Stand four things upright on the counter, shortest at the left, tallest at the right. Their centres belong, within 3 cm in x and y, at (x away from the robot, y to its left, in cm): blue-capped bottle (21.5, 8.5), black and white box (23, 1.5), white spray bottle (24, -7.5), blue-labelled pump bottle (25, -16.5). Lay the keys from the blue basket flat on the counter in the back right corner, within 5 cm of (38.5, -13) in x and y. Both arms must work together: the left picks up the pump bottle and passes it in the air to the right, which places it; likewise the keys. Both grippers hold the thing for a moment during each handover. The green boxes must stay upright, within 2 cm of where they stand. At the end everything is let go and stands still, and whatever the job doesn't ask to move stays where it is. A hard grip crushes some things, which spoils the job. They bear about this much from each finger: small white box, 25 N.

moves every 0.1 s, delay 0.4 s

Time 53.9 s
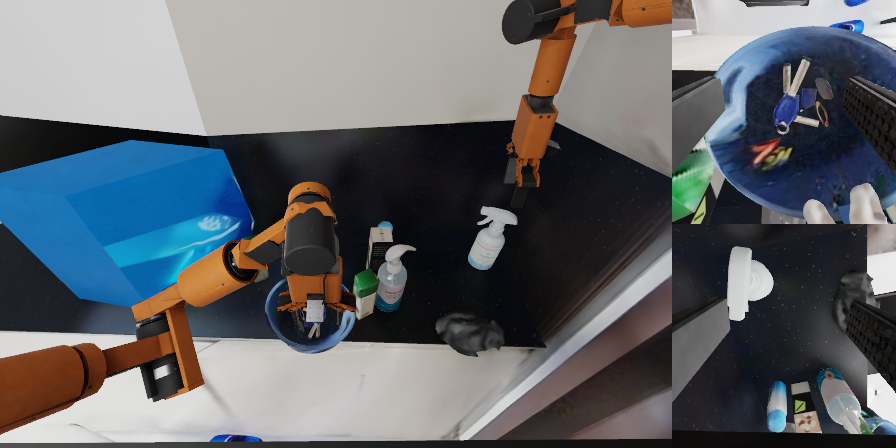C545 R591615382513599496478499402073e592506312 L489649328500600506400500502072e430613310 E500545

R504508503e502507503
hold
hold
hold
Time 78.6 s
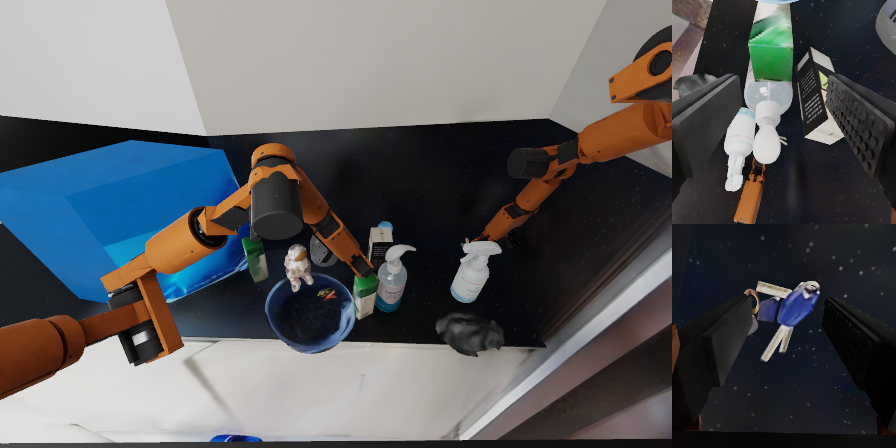C545 R595667389493598520411503455048e593526323 L513633352542586529447497584055e419610314 E500545

L507500497510496485500e489540456
L502497495509496488500e491532459
L500495494507497491500e493525465
L499495495505498493500e495517473
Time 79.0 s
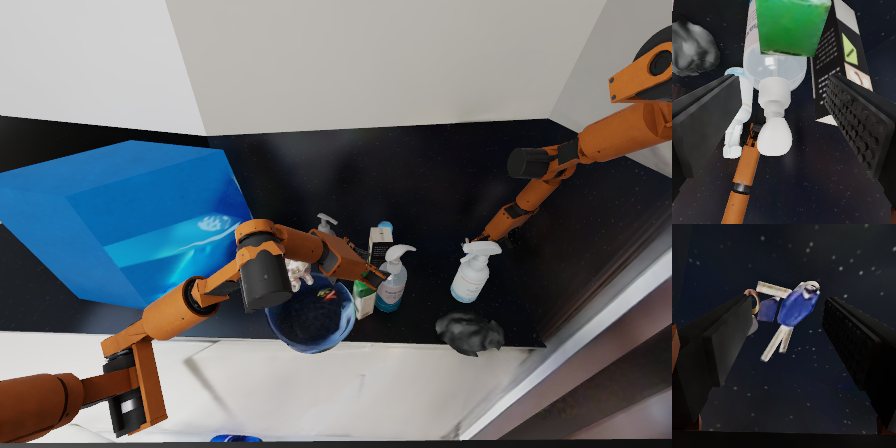C545 R595667389493598520411503455048e593526323 L521636353560567544442499581055e415630299 E500545

L499497497503499496500e496510483
Le497504493
hold
hold
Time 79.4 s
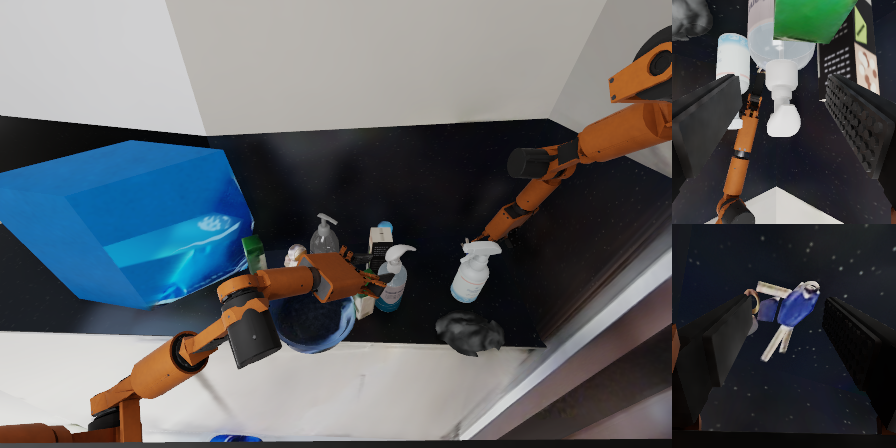C545 R595667389493598520411503455048e593526323 L521634352567552553438499579055e412641285 E500545

hold
hold
L506504506e503500499
L521514518500499500500e513498501
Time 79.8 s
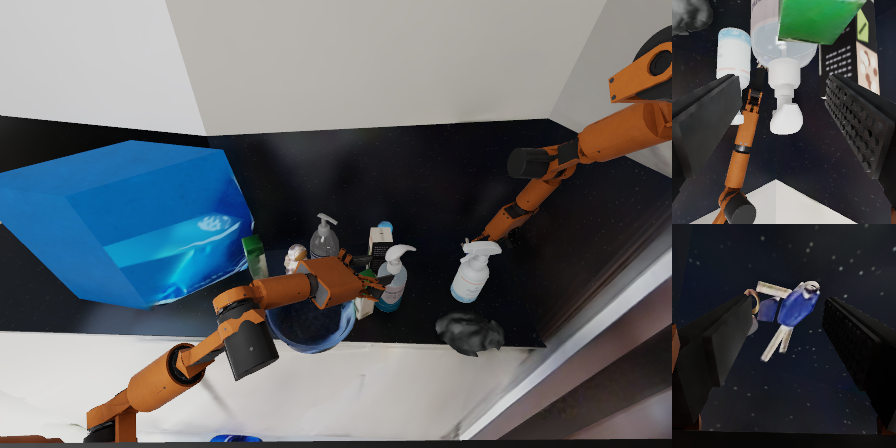C545 R595667389493598520411503455048e593526323 L521634351567551554438500578055e413642282 E500545

L531520525500498499500e520495503
L526516520e516496503
L511507509e507497502
L502500502
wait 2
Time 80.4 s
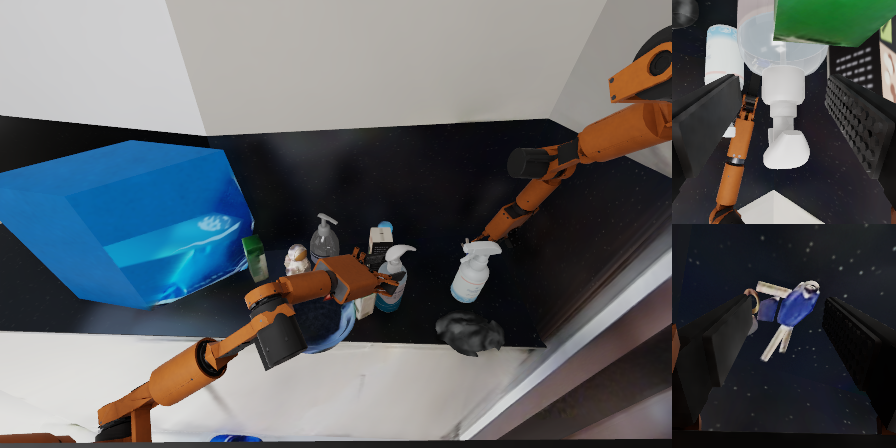C545 R595667389493598520411503455048e593526323 L531642359567551555437500578055e416642283 E500545

hold
L500500500500500500493
L500500500500500500493
L500500500500500500486
L500500500500500500486
L500500500500500500486
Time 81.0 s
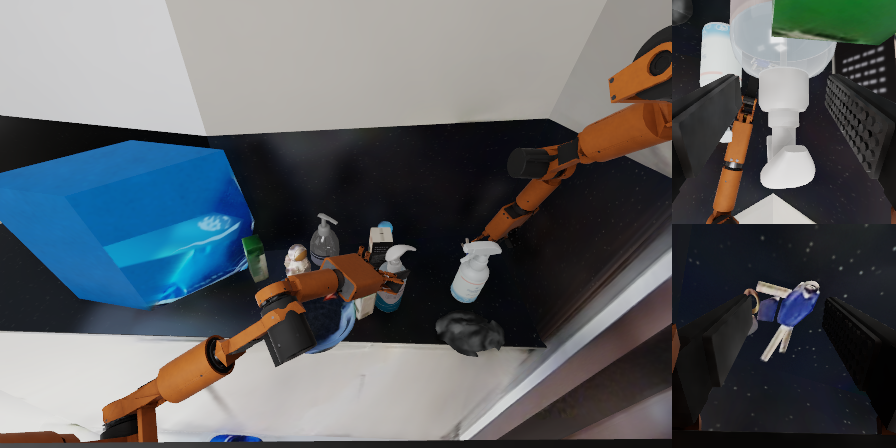C545 R595667389493598520411503455048e593526323 L532642359567550555437500578054e418641283 E500545

L500500500500500500486
L500500500500500500486
L500500500500500500486
L500500500500500500486
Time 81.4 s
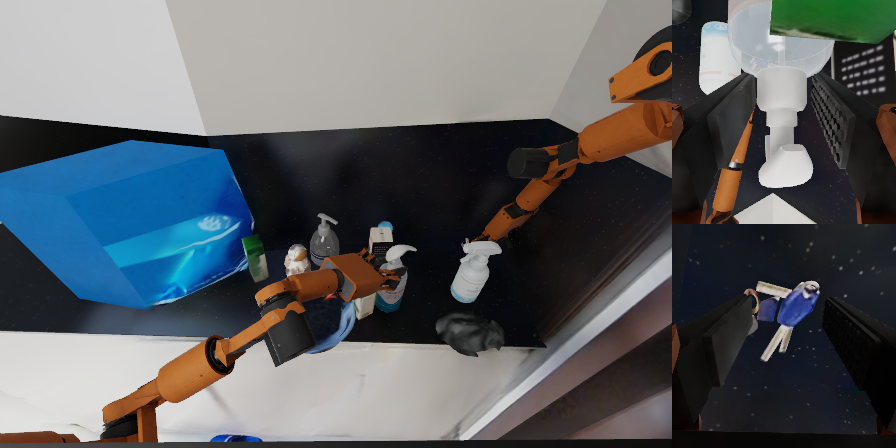C545 R595667389493598520411503455048e593526323 L532641359567550555437499578032e418641283 E500545

L500500500500500500493
L500500500500500500493
L500497500500500500493
L500495500
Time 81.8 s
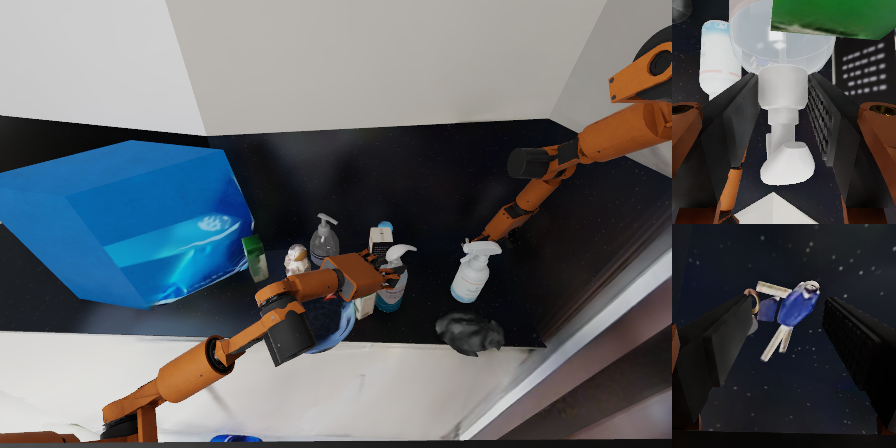C545 R595667389493598520411503455048e593526323 L532641359567550555437499578029e418641283 E500545

L501491500e491489520
L501487501e491485525
L501484503
L502485502
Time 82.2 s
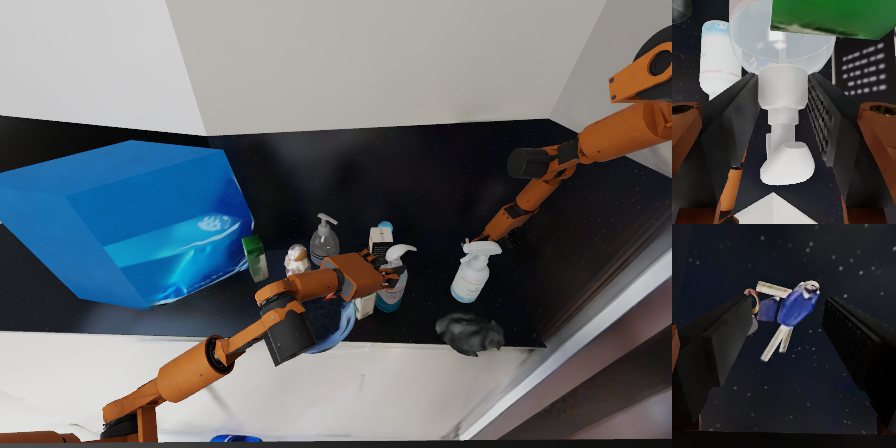C545 R595667389493598520411503455048e593526323 L532640359567551555437500577029e417640286 E500545

L503485501
L501492501
L500497501e498496506
Le498496505
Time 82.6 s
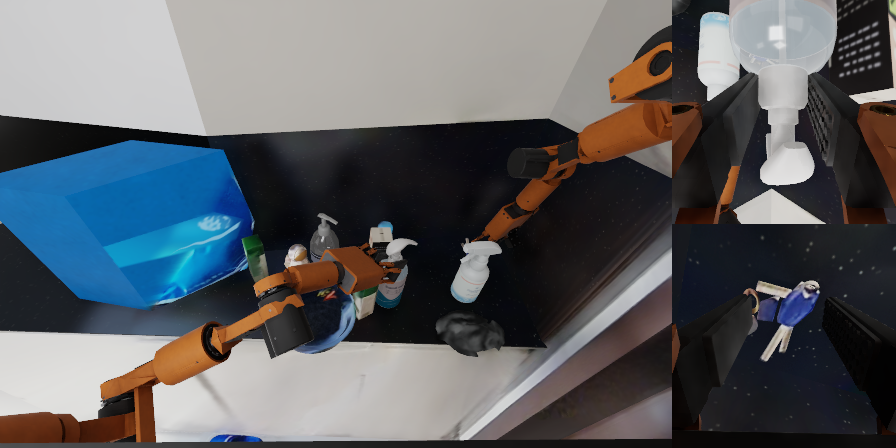C545 R595667389493598520411503455048e593526323 L532636360566551555437500577029e416637290 E500545

hold
hold
hold
L515496492498504501490e514495503
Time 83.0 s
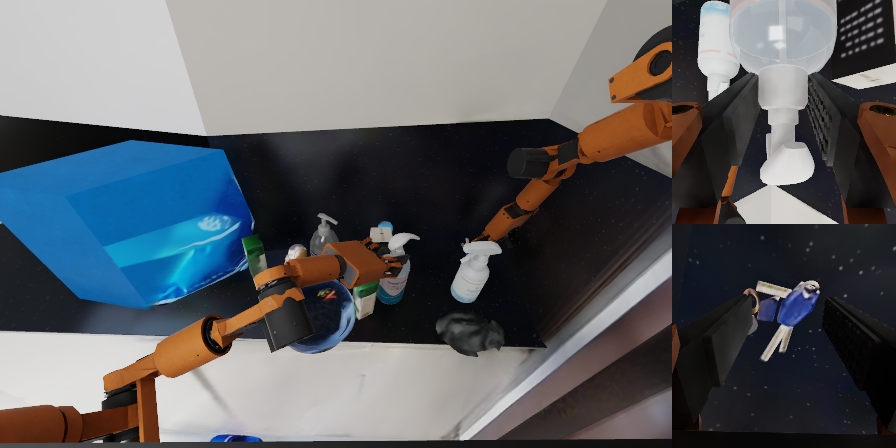C545 R595667389493598520411503455048e593526323 L532634360566551555437500577029e417635292 E500545

L543488474496513502490e537487506
L549482468495515502490e540484507
L525488483497507500490e522490504
L506496497
hold
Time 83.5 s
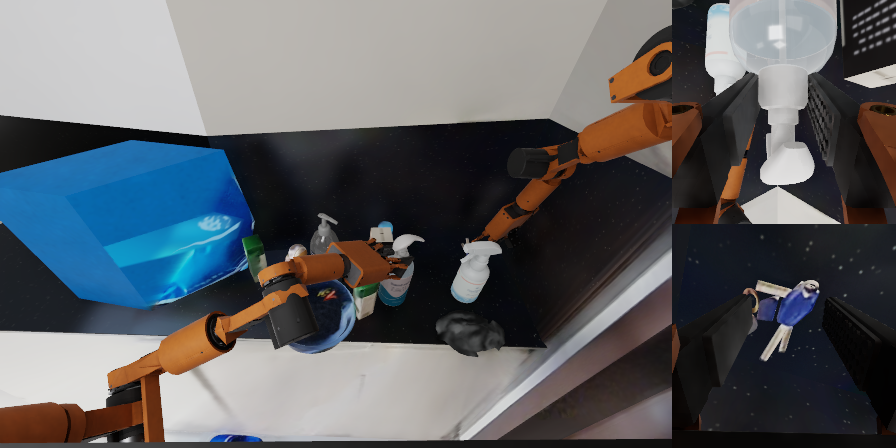C545 R595667389493598520411503455048e593526323 L540632355570554547444500583029e421633293 E500545

hold
hold
hold
R497491500500499501500e501494498
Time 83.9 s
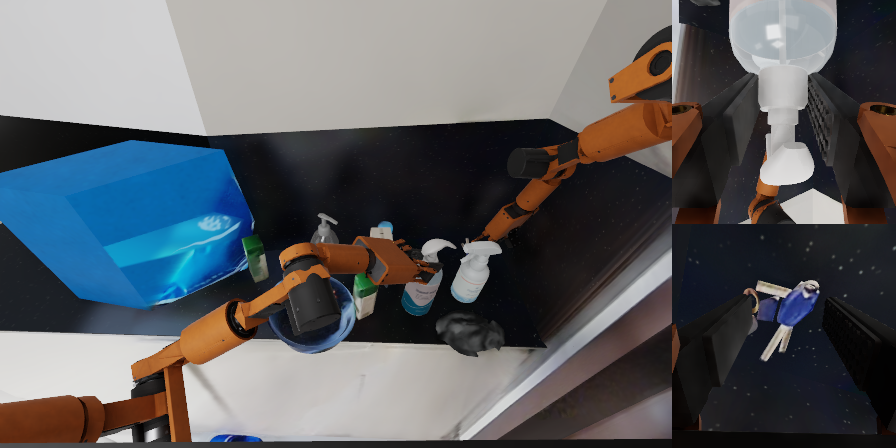C545 R595667389493598520411503455048e593526323 L547629351573555541449502586029e428630295 E500545

R488469499499496501500e501479491
R479442497498492501500e500461482
R473420492497488502500e500449473
R471408485497486501500e499443465
R473406479498485500500e499444460
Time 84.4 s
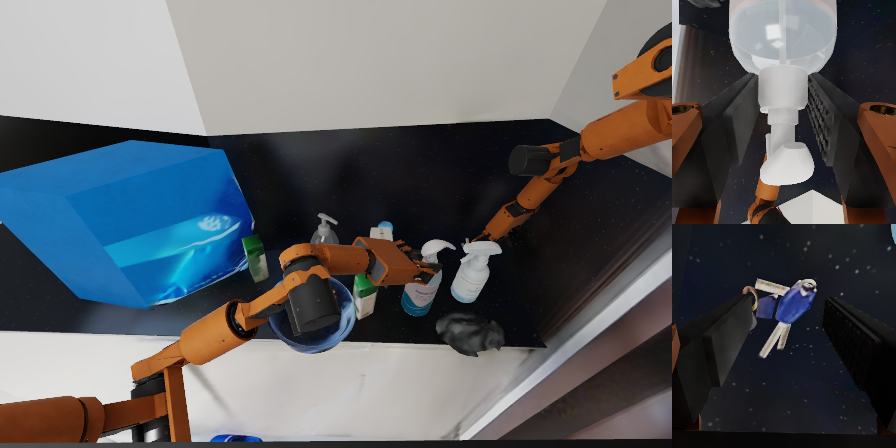C545 R593662388492598518411501454048e593520320 L547629351573555541449502586029e428631295 E500545

R479414475499486500500e499451459
R485431476499489499500e500462465
R492458484499493499500e500478478
R497483494500497500500e500492491
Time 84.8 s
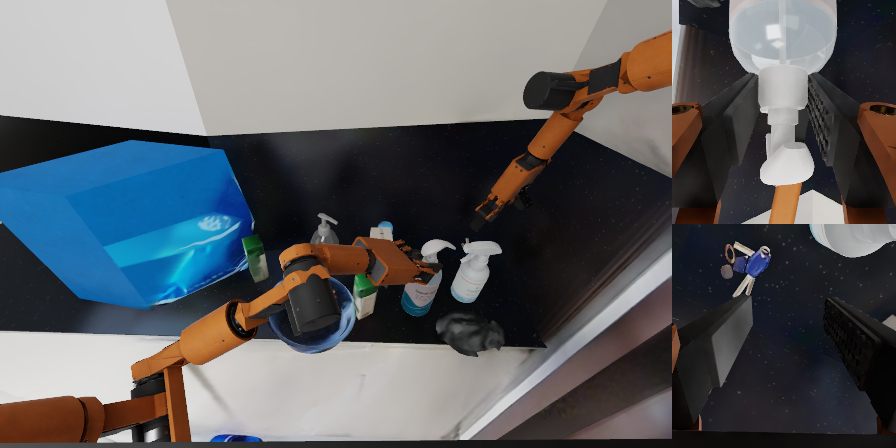C545 R582626382487598512423497437048e593502309 L547629351573555541449502586029e428631295 E500545

R499497499
hold
hold
hold
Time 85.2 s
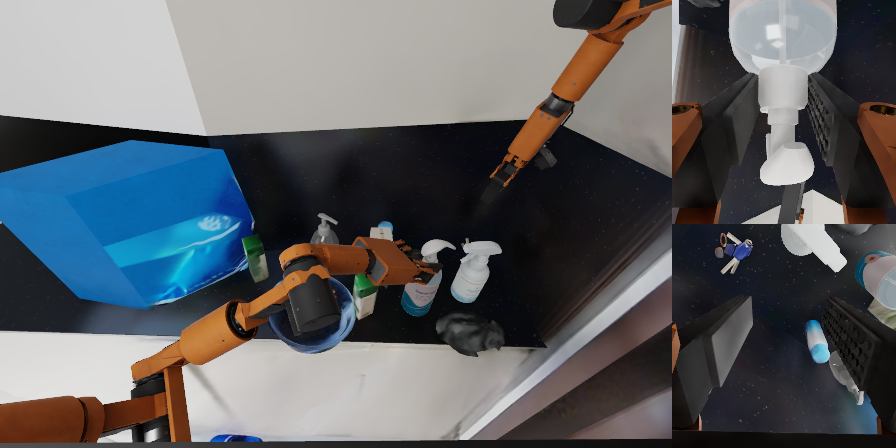C545 R577606376487599510430498428048e593489299 L547629351573555541449502586029e428631295 E500545

R491501494499493498500e496499500
R469503479497477495500e487499499
R447504464496458491500e478499498
R438504455495447489500e471499497
R440500456496445488500e469500496
R452498464498453489500e473500496
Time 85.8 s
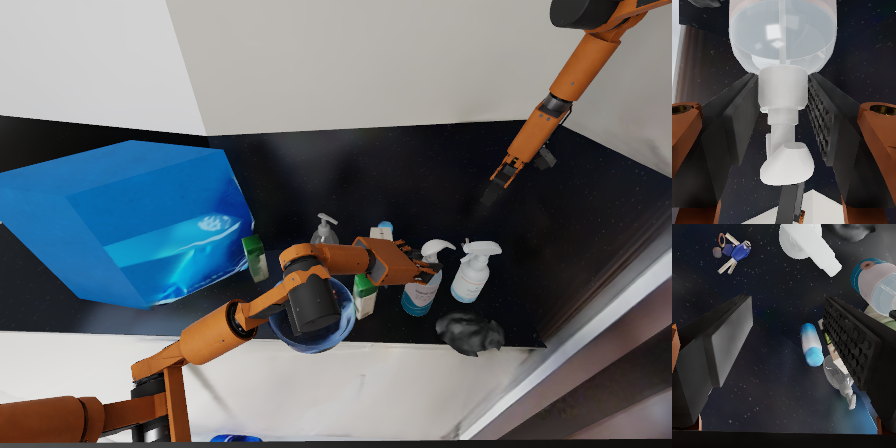C545 R572608371489599505442498418048e590489298 L547629351573555541449502586029e428631295 E500545

R470498478499470493500e483500497
R489498492500489497500e493500499
R498499499
hold
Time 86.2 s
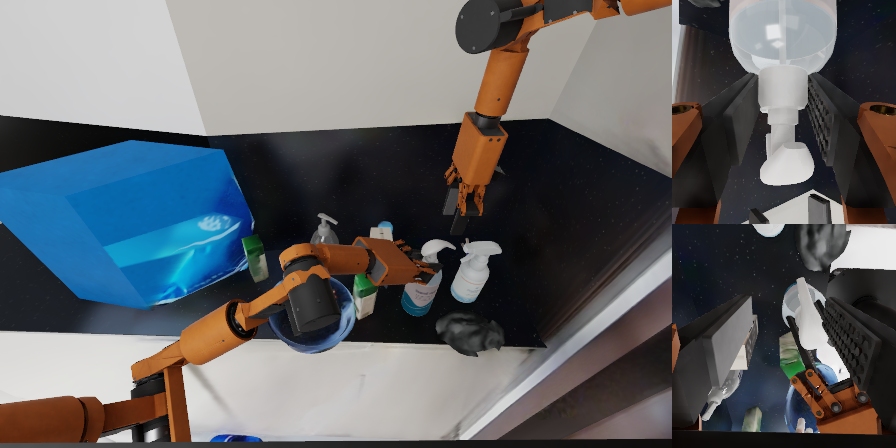C545 R547608354505600497516496401048e581489298 L547629351573555541449502586029e428631295 E500545

hold
hold
R501512499499499501500e502504505
R502533497499497502500e504510512
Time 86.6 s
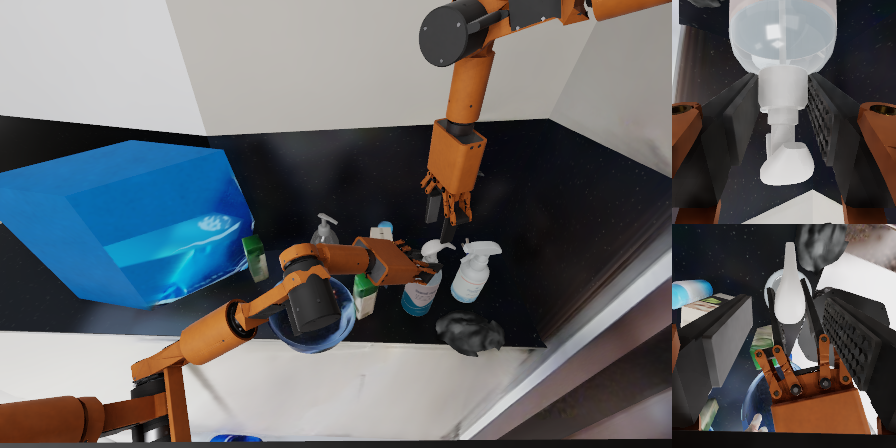C545 R545608352508600498525496403048e577490298 L547629351573555541449502586029e428631295 E500545

R502536496499497503500e504511512
R501519497e502506506
R500504499
hold
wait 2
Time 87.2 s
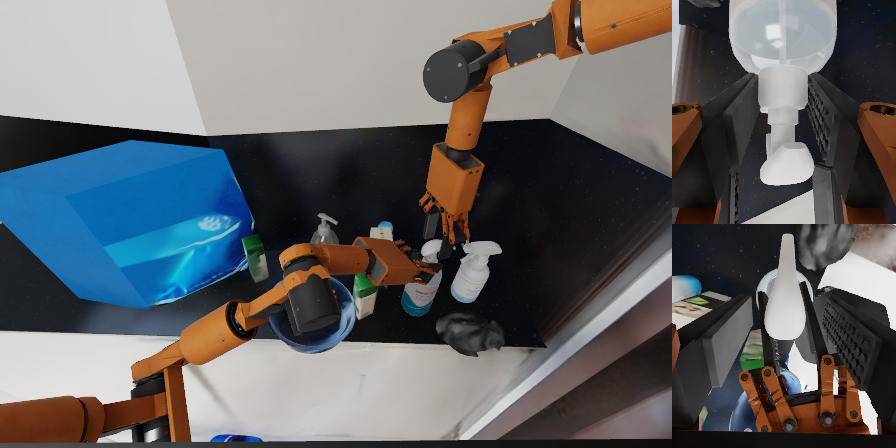C545 R546619350506600496529495404048e578492300 L547629351573555541449502586029e428631295 E500545

R500500500500500500493
R500500500500500500493
R500500500500500500486
R500500500500500500486
R500500500500500500486
R500500500500500500486
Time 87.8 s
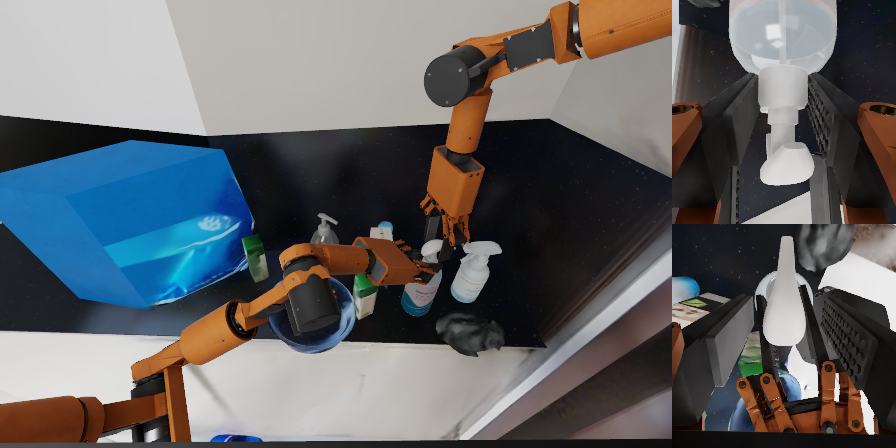C545 R546619350506600497529495404041e578493300 L547629351573555541449502586029e428631295 E500545

R500500500500500500486
R500500500500500500487
R500500500500500500493
R500500500500500500493
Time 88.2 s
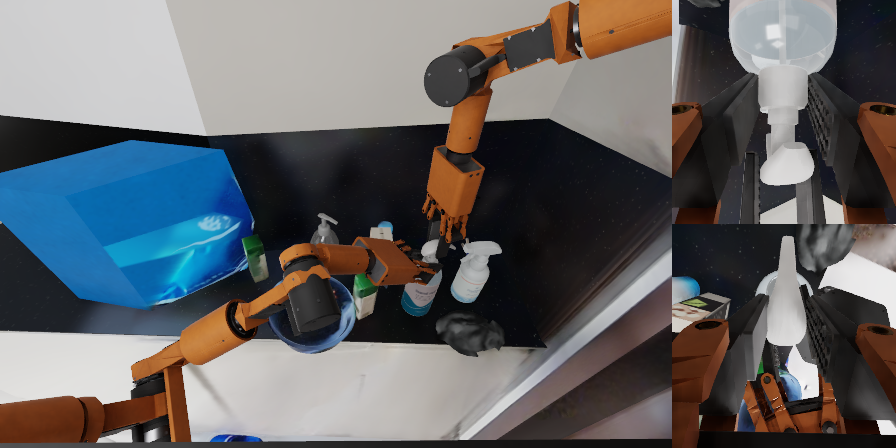C545 R546619350506600497529495404023e578493300 L547629351573555541449502586029e428630295 E500545

R500500500500500500493
hold
hold
hold
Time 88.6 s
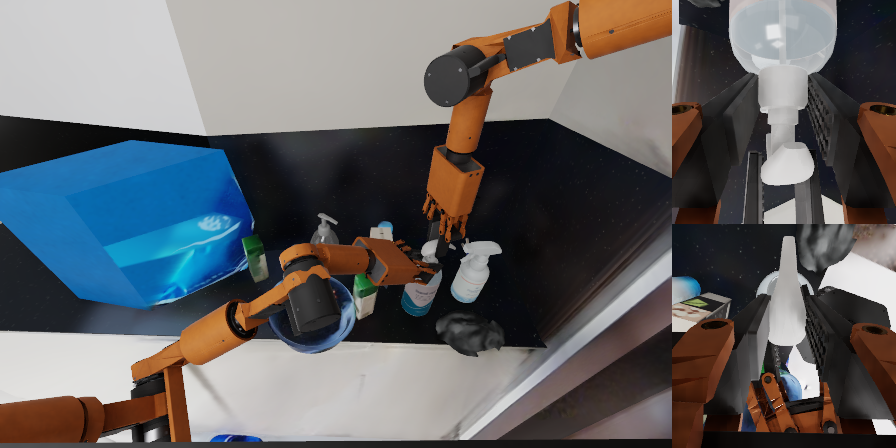C545 R546619350505600497529495404022e578493300 L547629351573555541449503586029e428630295 E500545

L500500500500500500528
L500500500500500500528
L500500500500500500522
L500500500500500500506
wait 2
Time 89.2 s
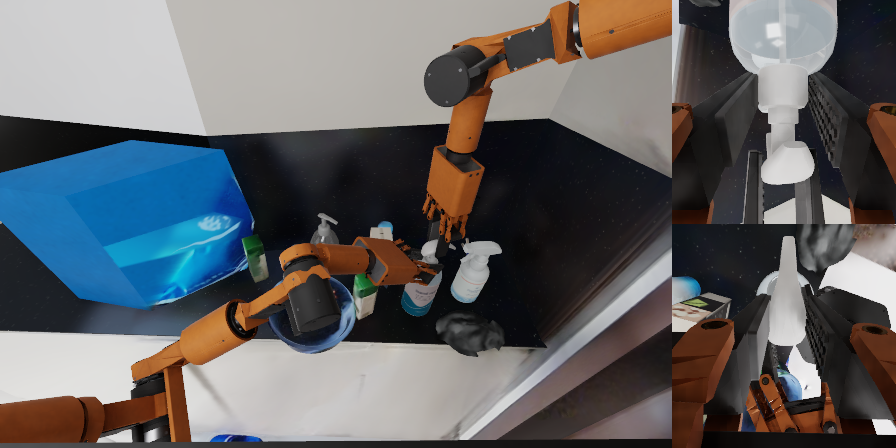C545 R546619350506600497529495404022e578493300 L547629351573555541449503586050e428630295 E500545

hold
L496496497
L492492495
L490491495e482489519
L490492495e479485523
L489492496
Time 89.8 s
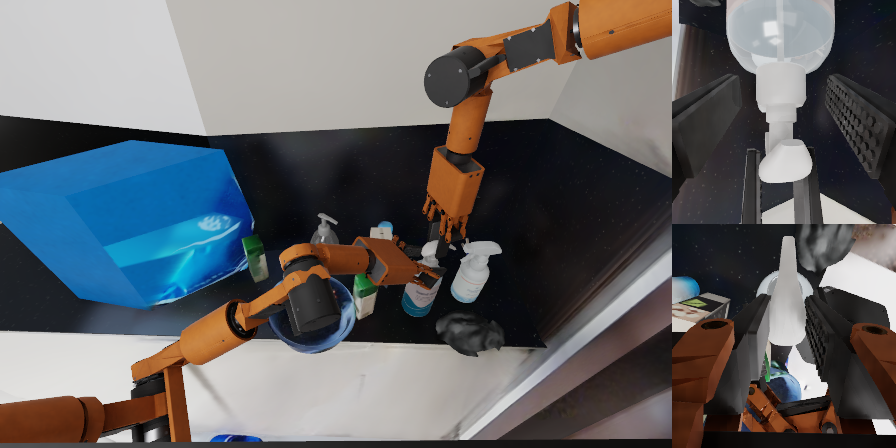C545 R546619350506600497529495404022e578493300 L547627351573554541450503586055e427630296 E500545

L493494497
L498498498
Le497496505
Le497496505
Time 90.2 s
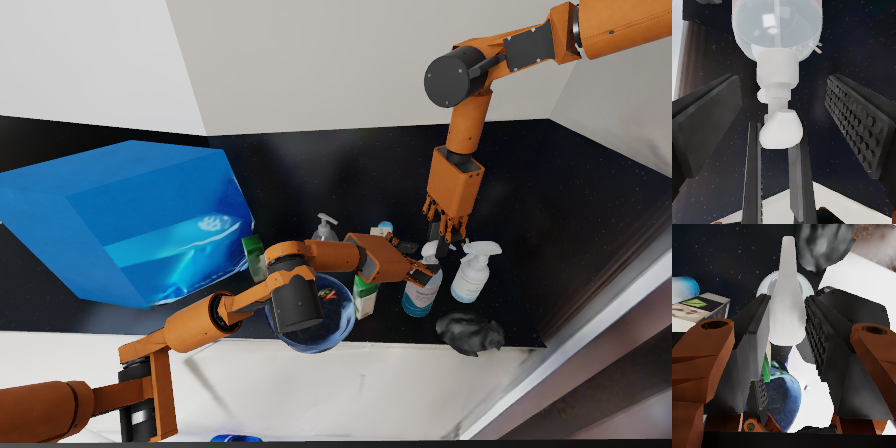C545 R546619350506600497529495404022e578493300 L542624349573554542449503586055e422627300 E500545

hold
hold
hold
R512499499500504499490e501496497
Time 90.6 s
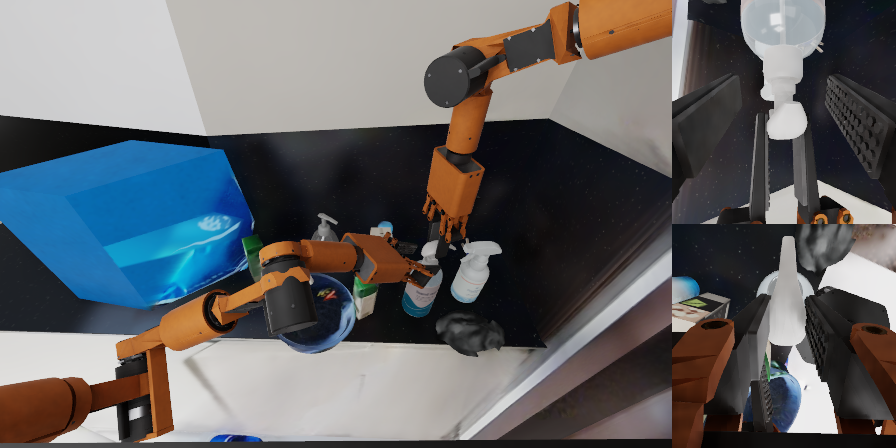C545 R546619350506600497529495404022e578492300 L542623348573554542449503586055e421626301 E500545

R541497496499513497490e508488490
R574492490499524497490e516479481
R592488484500532497490e521474473
R592484480502535498490e521474471
R577485480503531499490e517478473
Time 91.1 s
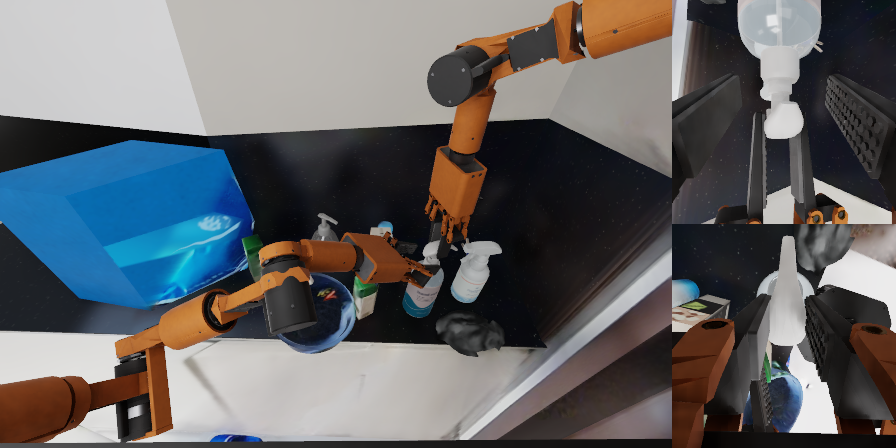C545 R552619349506600495520494402022e580490298 L542623348573554542449502586055e421626302 E500545

R549489486502521500490e511487482
R518495494501509501490e504495493
R502499499
hold
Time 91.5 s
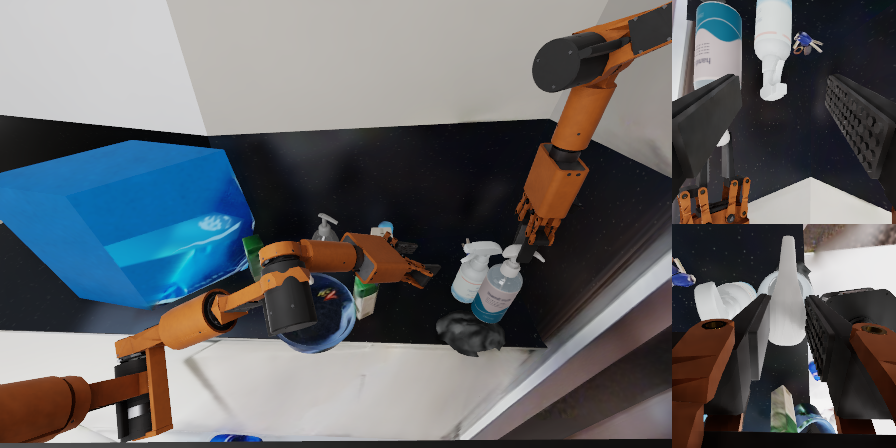C545 R591613341508599493474495404022e587482289 L542623348573554542449503586055e421626302 E500545

hold
hold
R503508515500502499490e497509514
R510528546501507499490e493530542
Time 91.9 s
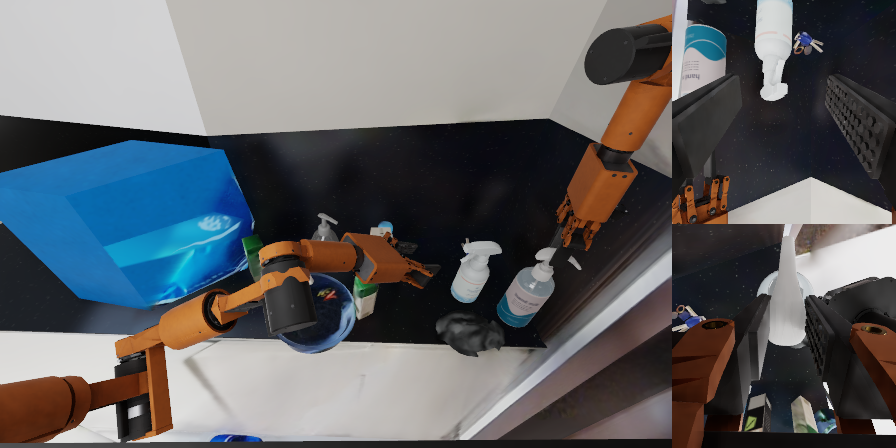C545 R595613339506600493466496406022e589480288 L542623348573554542449503586055e421626302 E500545

R515546564502510498490e491549559
R513541551502508498490e493543547
R505520520500503499490e497521520
R501505502
hold
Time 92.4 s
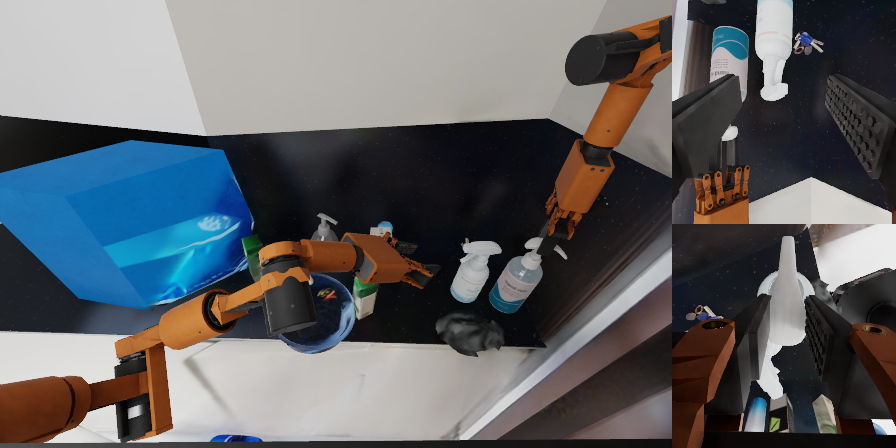C545 R598622357507600496458499409022e587487296 L542623348573554542449503586055e421626302 E500545

hold
hold
hold
R500504499
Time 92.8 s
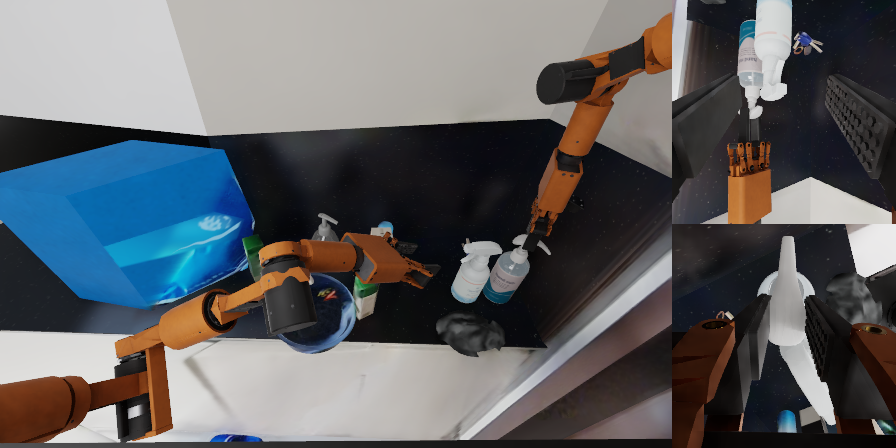C545 R599627362508600495455499411022e586496306 L542623348573554542449503586055e421626302 E500545

R499508499
R499507499
R500505500
R500503500
R500502500501500500524
R500501500501500500524
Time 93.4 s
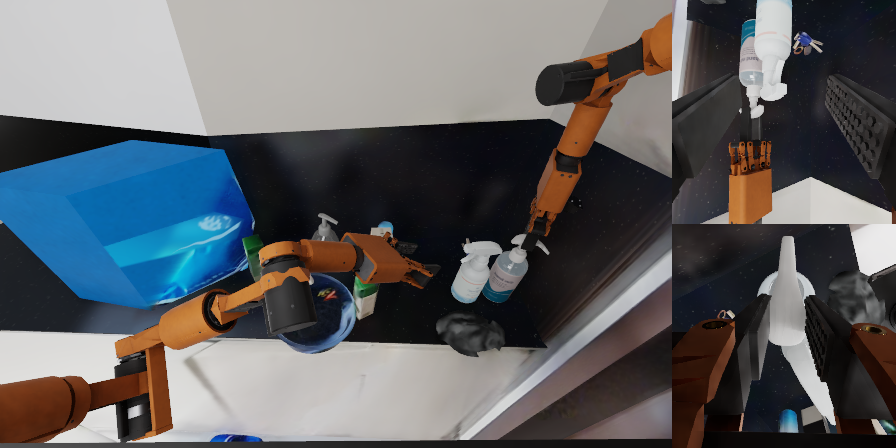C545 R599629362508600495455499411022e586496306 L542623348573554542449503586055e421626302 E500545

R500500500500500500519
hold
hold
hold
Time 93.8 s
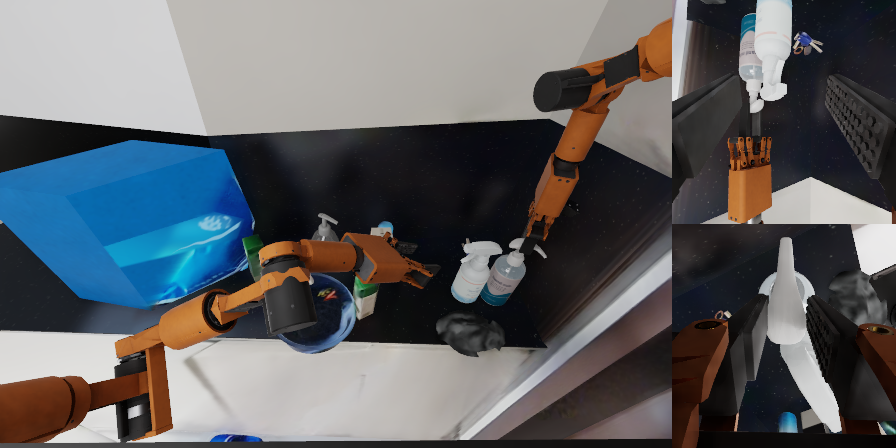C545 R599630362507600496455500411041e586497306 L542623348573554542449503586055e421626302 E500545

hold
R500494501500500500522
R499488501500500500522
R499486500500500500516e507493494
R499485500e508493493
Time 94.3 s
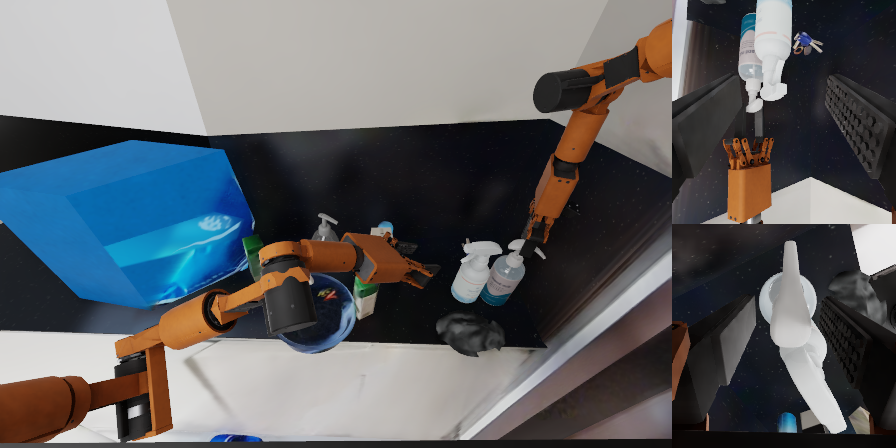C545 R599630362507600496455500411044e586496306 L542623348573554542449503586055e421626302 E500545

R499485501
R499490501
R500496501
R500500500
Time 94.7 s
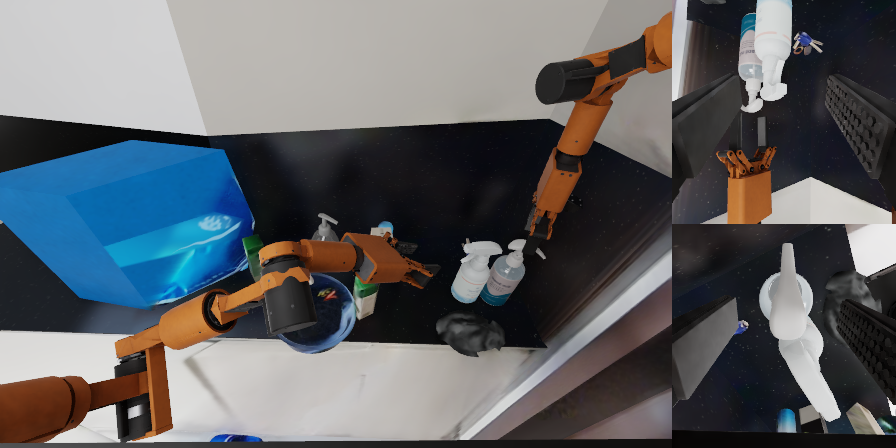C545 R598626361508600495455499411065e587495305 L542623348573554542449503586055e421626302 E500545

hold
hold
R480502509500495502500e496504504
R429509527502484509500e488516513
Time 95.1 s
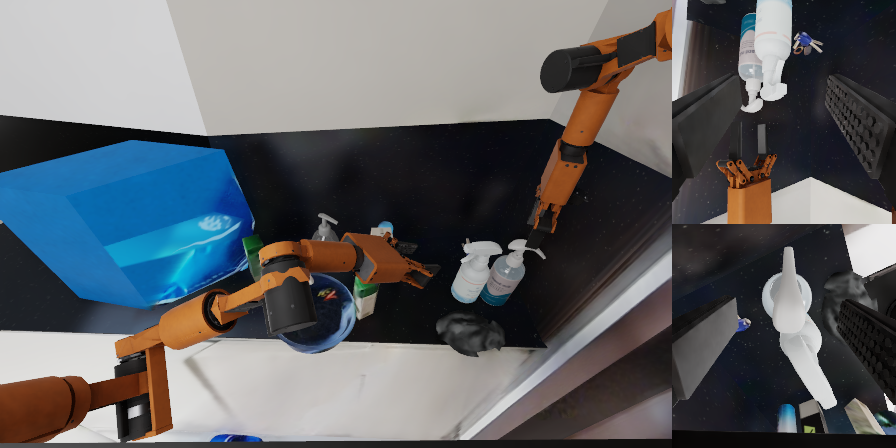C545 R599623362508600496455500411065e586495304 L542623348573554542449503586055e421626302 E500545

R374512540504473517500e479528521
R347510534504470521500e474536524
R358504520504474521500e475535521
R405500508502484515500e483524513
R462500501500494506500e493511506
R494500500
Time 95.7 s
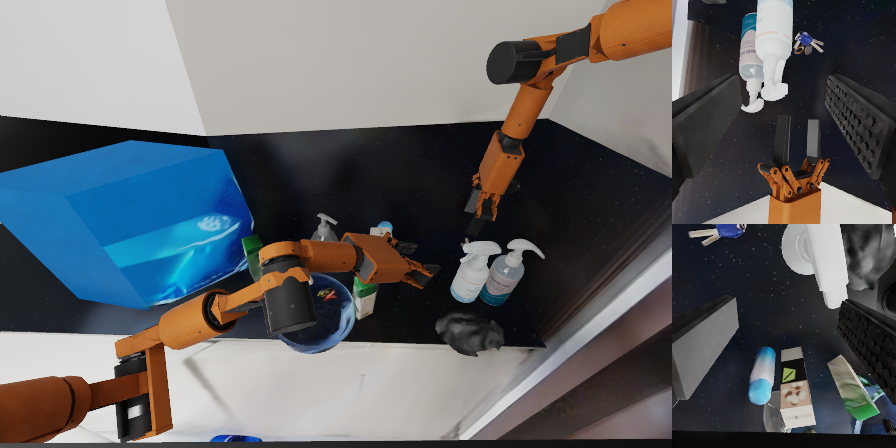C545 R553625376487599501487499401065e581502310 L542623348573554542449503586055e421626302 E500545

hold
hold
hold
hold
